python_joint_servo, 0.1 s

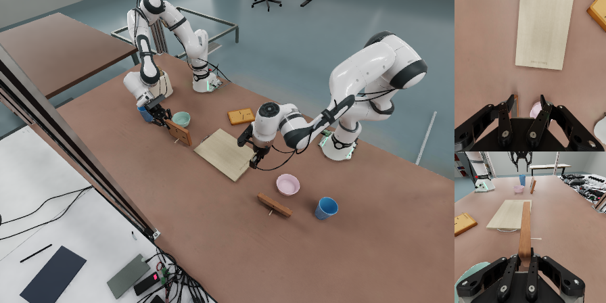R joints -64 45 69 -134 14 151 -103, 511 -324 121, 0 74 -67, 100 0 0, 23. L joints 31 11 -63 -124 9 127 52, 465 252 198, -5 -5 -100, -100 -2 5, 66. Camera 1017 493 1056, -48 -37 -80, -60 80 -1
right.servo_j([-1.124, 0.785, 1.211, -2.344, 0.241, 2.627, -1.797])
right.gripper.move(0.023)
left.servo_j([0.541, 0.200, -1.101, -2.167, 0.162, 2.219, 0.904])
left.gripper.move(0.066)

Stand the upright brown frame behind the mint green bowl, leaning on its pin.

right.servo_j([-1.159, 0.749, 1.196, -2.305, 0.208, 2.540, -1.806])
right.gripper.move(0.000)
left.servo_j([0.580, 0.157, -1.115, -2.187, 0.126, 2.249, 0.958])
